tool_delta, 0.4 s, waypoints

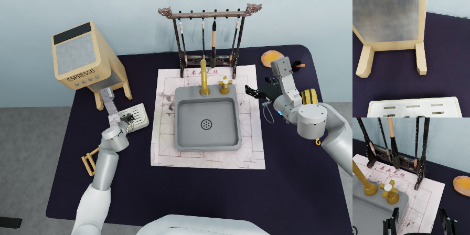R 198 671 361, -28 56 78, 94 -1 34, 72. L -367 813 318, -21 76 61, 95 0 32, 13. Camera 860, -15 93 34, 99 16 0

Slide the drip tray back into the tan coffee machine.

R500500500500500500501 L497500502500499500512
